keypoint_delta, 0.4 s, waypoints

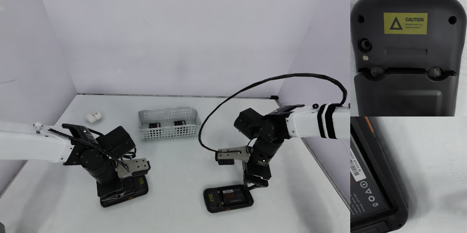R 242 530 319, -8 100 -3, 22 4 97, 75. L -171 550 290, 11 99 12, 36 8 -93, 57. Camera 589, 1 65 76, 100 -2 0

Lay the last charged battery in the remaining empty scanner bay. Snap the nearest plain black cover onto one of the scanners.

R556482560453502540553497494 L501498501495500508504502488
